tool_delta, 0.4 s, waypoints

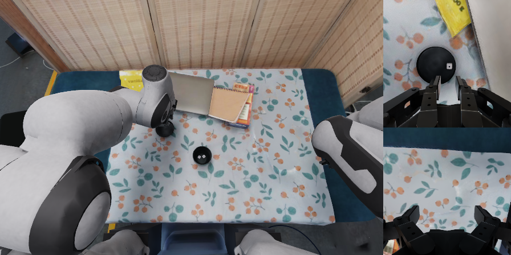R 423 694 190, -1 100 0, 5 0 -100, 85. L -112 817 358, 0 100 0, 51 0 86, 24. Camera 896, -1 93 36, 100 2 0

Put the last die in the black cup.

R500500500500500500501 L516505519500500500501
